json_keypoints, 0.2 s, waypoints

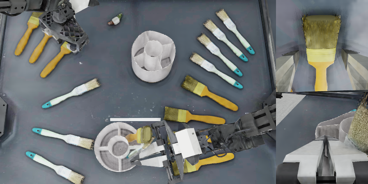R -119 1 112, -26 96 -13, 97 26 0, 0. L 236 215 21, -13 8 -99, -59 -81 1, 57. Camera -148 -4 822, 28 0 -96, -1 -100 0
{"right": {"points": [-88.4, -113.9, 127.7, -128.9, -1.6, 112.2, -109.6, 3.6, 112.2]}, "left": {"points": [251.4, 204.7, 139.6, 213.2, 183.3, 21.4, 258.7, 245.8, 20.6]}}

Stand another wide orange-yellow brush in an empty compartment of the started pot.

{"right": {"points": [-86.0, -122.2, 110.0, -126.0, -11.4, 84.9, -106.7, -6.3, 84.9]}, "left": {"points": [255.2, 202.3, 131.9, 218.6, 181.7, 13.5, 262.5, 241.6, 12.8]}}
